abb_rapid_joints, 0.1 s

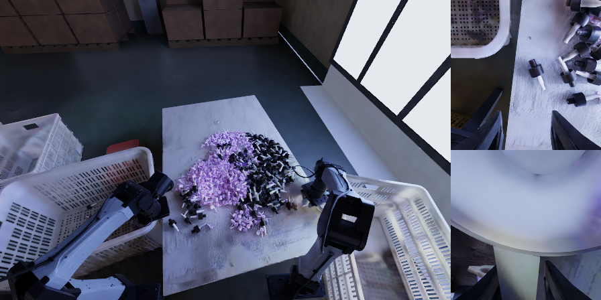R joints -25 105 77 -63 0 48, 297 -448 69, -2 1 -100, -96 -29 1, 36. L joints -32 81 76 -77 -11 -50, 238 198 180, 21 9 -97, 32 -95 -2, 44. Camera -53 -54 856, 67 -3 -75, -6 -100 -2
T_ROB_R: MoveAbsJ [-24.9,105.1,76.7,-62.8,0.0,48.3], vmax, fine, tool0;
T_ROB_R: g_MoveTo 35.8;
T_ROB_L: MoveAbsJ [-32.2,81.3,75.9,-77.0,-11.1,-50.0], vmax, fine, tool0;
T_ROB_L: g_MoveTo 44.0;

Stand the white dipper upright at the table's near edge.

T_ROB_R: MoveAbsJ [-24.9,105.5,76.5,-61.7,-0.3,48.3], vmax, fine, tool0;
T_ROB_R: g_MoveTo 0.0;
T_ROB_L: MoveAbsJ [-36.5,83.1,73.5,-74.4,-12.9,-60.9], vmax, fine, tool0;
T_ROB_L: g_MoveTo 43.2;
